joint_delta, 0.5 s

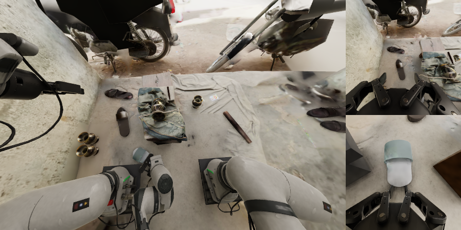R joints -27 -67 138 -133 133 156 -56, 73 123 38, 22 29 -93, 81 -58 1, 40. L joints 9 -63 3 -163 -3 128 12, 351 360 550, 49 0 -87, -1 -100 -1, 89. Camera 97 5 864, 40 -7 -91, -7 -100 5

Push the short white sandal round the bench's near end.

R545448495521581535501499
